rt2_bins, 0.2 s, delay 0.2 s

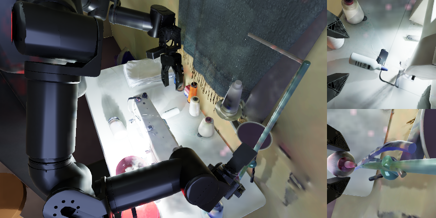R 375 -437 161, 55 16 -82, 27 -96 -1, 47. L 388 67 169, -9 -34 -94, -38 88 -29, 65. Camera 25 -638 910, 27 60 -75, 91 -41 0

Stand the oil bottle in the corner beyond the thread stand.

0 137 121 124 129 127 119 249 129 128 124 130 124 123 91
